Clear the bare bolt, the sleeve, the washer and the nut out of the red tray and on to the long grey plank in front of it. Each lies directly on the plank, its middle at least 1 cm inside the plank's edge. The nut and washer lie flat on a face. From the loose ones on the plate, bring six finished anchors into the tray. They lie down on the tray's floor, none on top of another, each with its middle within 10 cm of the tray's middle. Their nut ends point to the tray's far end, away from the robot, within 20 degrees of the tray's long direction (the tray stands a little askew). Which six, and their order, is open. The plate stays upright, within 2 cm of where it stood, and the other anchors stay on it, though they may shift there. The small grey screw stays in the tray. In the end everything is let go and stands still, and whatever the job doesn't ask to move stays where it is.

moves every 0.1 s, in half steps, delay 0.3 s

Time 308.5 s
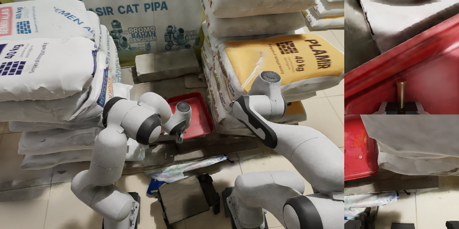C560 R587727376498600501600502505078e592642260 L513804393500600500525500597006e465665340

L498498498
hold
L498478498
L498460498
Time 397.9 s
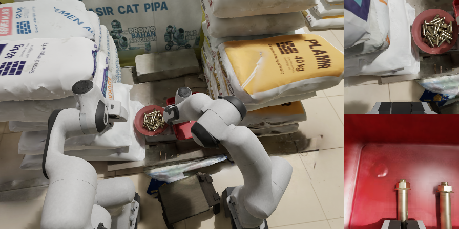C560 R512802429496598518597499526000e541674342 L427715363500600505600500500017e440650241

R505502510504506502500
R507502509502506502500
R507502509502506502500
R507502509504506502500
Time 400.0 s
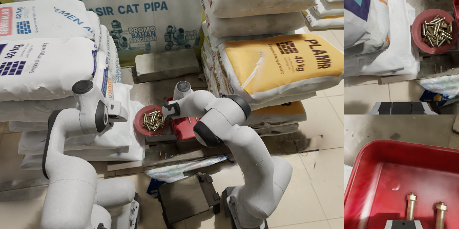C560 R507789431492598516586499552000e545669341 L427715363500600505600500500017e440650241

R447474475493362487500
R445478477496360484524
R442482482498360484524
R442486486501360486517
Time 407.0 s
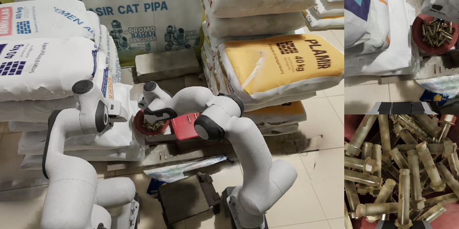C560 R472793423502600505404500528015e544681350 L427715363500600505600500500017e440650241

R507504493
R506506495
hold
hold
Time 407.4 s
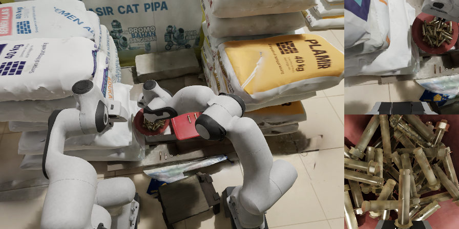C560 R472792422502600504404500528015e545680350 L427715363500600505600500500017e440650241

R496498502
R496498502
hold
hold
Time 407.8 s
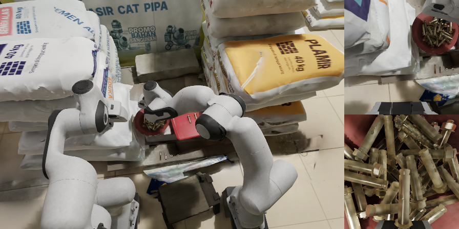C560 R473792422502600503404501529015e545680350 L427715363500600505600500500017e440650241

hold
hold
hold
R500482500
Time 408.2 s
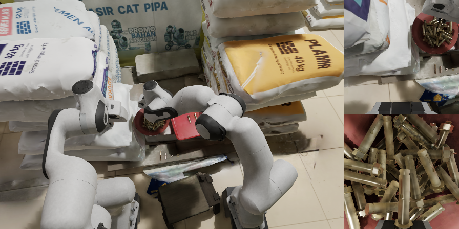C560 R472792422501600504404500528015e545679350 L427715363500600505600500500017e440650241

R500460500
R520430498500494500500
R540408494498486500500
R593426486496468498500
R638452478494452497500
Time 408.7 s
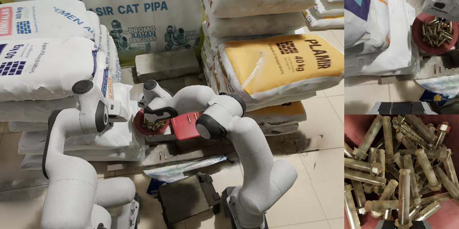C560 R472789423500600505404499527015e547677349 L427715363500600505600500500017e440650241

R670482472492442497500
R682500471492438499500
R666536473494442499500
R646564475496446498500
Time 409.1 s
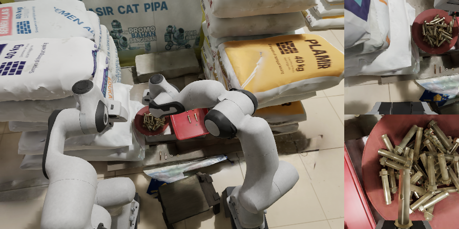C560 R483780423500600504400499510015e554668348 L427715363500600505600500500017e440650241

R592588478498464498500
R547602485500478498500
R509590493500488498500
R490580503502494500500
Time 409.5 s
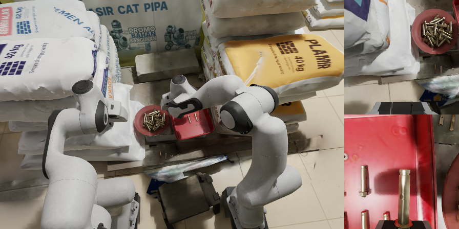C560 R512787420499600500402499478015e566662349 L427715363500600505600500500017e440650241

R489562513
R490546519
R492534523
R493530525
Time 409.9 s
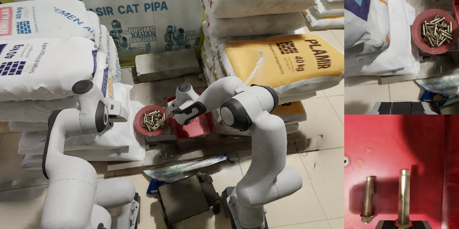C560 R514797416498600499403498474014e567665352 L427715363500600505600500500017e440650241

R493524525
R492522523
R492522523
R492520523
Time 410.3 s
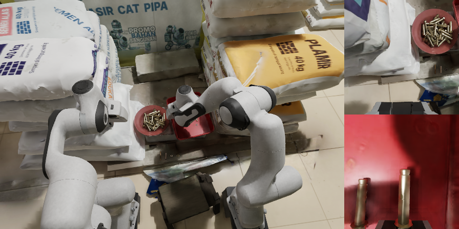C560 R514800416498600499403497474014e567667353 L427715363500600505600500500017e440650241

R492520523
R492520523
R492520521
R493516515
R495510509
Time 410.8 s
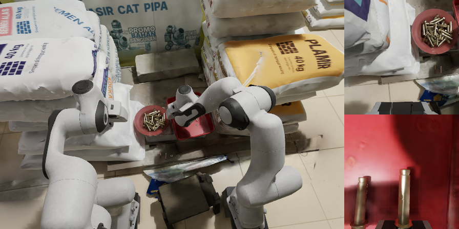C560 R514800417498600499404498473014e566668354 L427715363500600505600500500017e440650241

hold
R500494498
R502492498
R504492496
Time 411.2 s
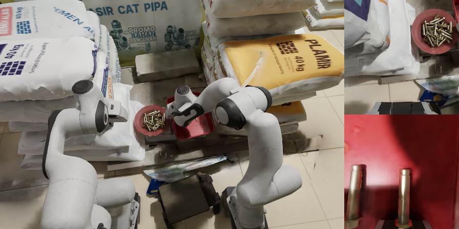C560 R513803419499600500404499473014e565670356 L427715363500600505600500500017e440650241

R504492496
R504492496
R504492496
R504492496
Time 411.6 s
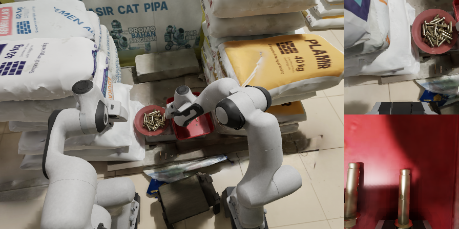C560 R512803419499600500403499474014e565671356 L427715363500600505600500500017e440650241

R504492496
R504492496
R505494493
R505496493
R505498491
R504500496
hold
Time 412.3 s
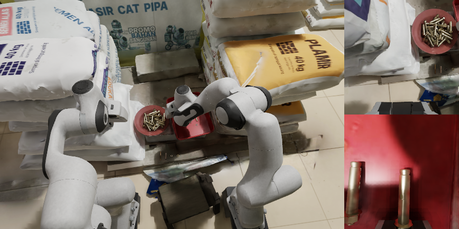C560 R512802419499600501403499474014e565670355 L427715363500600505600500500017e440650241

hold
hold
hold
R500500500500500500514
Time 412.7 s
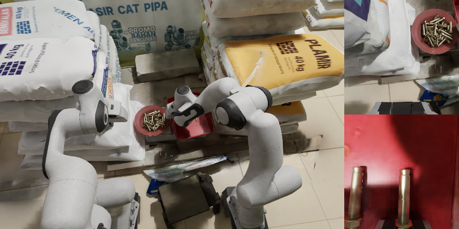C560 R513802419500600500404500474014e565670355 L427715363500600505600500500017e440650241

R500500500500500500510
R500500502500500500507
hold
hold
hold
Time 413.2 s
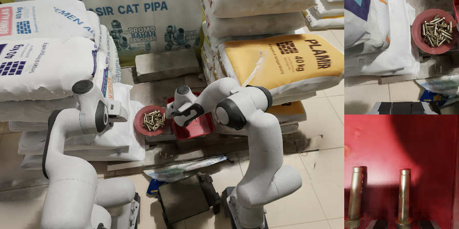C560 R513802419500600500404500474021e565669355 L427715363500600505600500500017e440650241

hold
R500478502
R500454500
R500412502
R500378500
R509350505
R517336508
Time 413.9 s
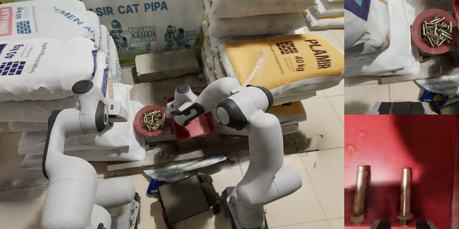C560 R513798420500600501403501474022e566666353 L427715363500600505600500500017e440650241

R528338519
R535344527496496504500
R533376527494496505540
R525402528495494507540
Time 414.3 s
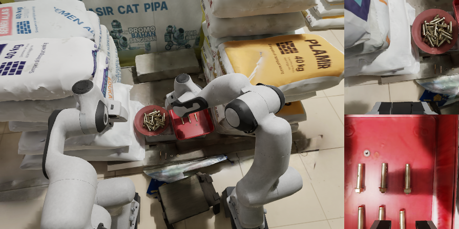C560 R515775423502600502403503476022e571657345 L427715363500600505600500500017e440650241

R506446519495494507540
R493480511495494509520
R484502504495494509508
R480510500493494509500
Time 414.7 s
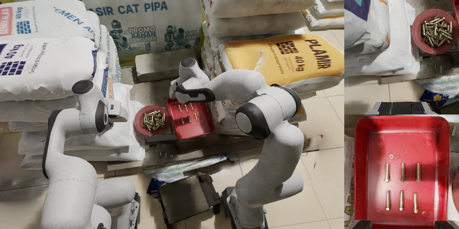C560 R522758427504600502403504476064e575650338 L427715363500600505600500500017e440650241

R480510500493494509500
R482510502495494509500
R484510504497496506500
R489508507496496504500
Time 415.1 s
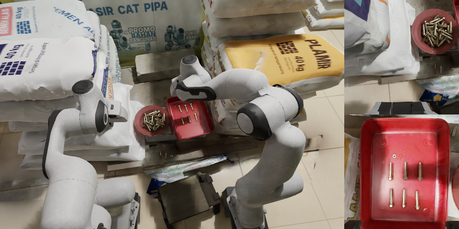C560 R522755427503600502403503476077e576649337 L427715363500600505600500500017e440650241

R491508509
R495506509
R499502506
hold
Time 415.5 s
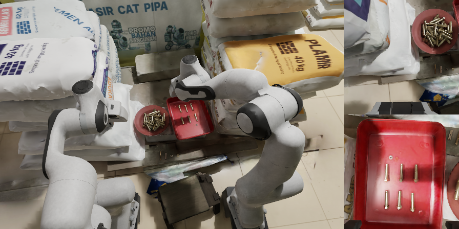C560 R521756427501600500404501474077e576650337 L427715363500600505600500500017e440650241

hold
R500496496
R502496496
R502498496
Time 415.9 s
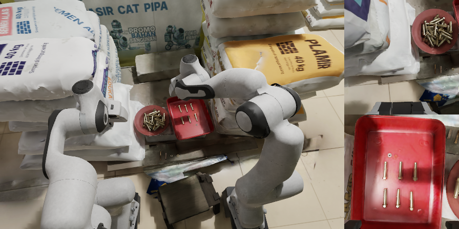C560 R520757428500600499404500473077e576651339 L427715363500600505600500500017e440650241

R504498498
R502498498
R502498498
R502496498
R502496498
R502496498
R502496498
R502496498
R502496498
R502496498
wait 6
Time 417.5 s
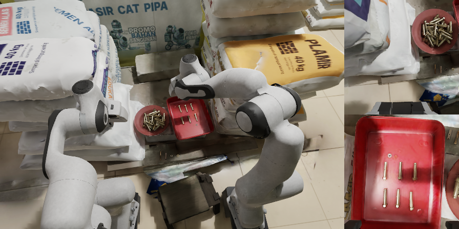C560 R520756428500600499404500473077e576651339 L427715363500600505600500500017e440650241

hold
hold
hold
hold
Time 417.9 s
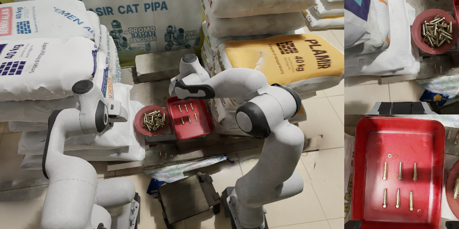C560 R520756428500600499404500473077e576650338 L427715363500600505600500500017e440650241

done
